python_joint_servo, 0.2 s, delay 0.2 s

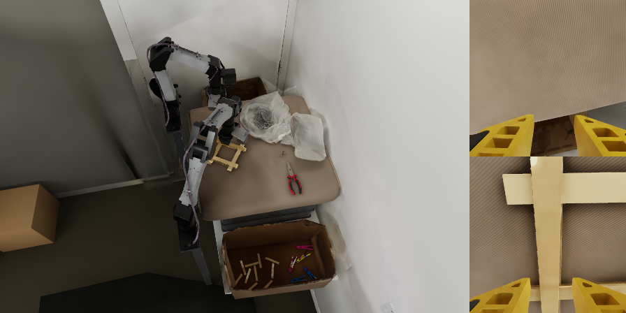R joints 56 136 118 -74 0 91, 255 65 41, -2 -2 -100, -58 -82 3, 31. L joints -6 85 56 -61 1 100, 238 288 71, -2 0 -100, -96 27 2, 32. Camera 107 -809 1262, 11 53 -84, 98 -21 0
right.servo_j([0.970, 2.378, 2.057, -1.287, 0.004, 1.586])
right.gripper.move(0.031)
left.servo_j([-0.098, 1.492, 0.972, -1.071, 0.010, 1.751])
left.gripper.move(0.032)

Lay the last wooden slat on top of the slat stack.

right.servo_j([0.971, 2.238, 2.155, -1.449, 0.006, 1.587])
right.gripper.move(0.032)
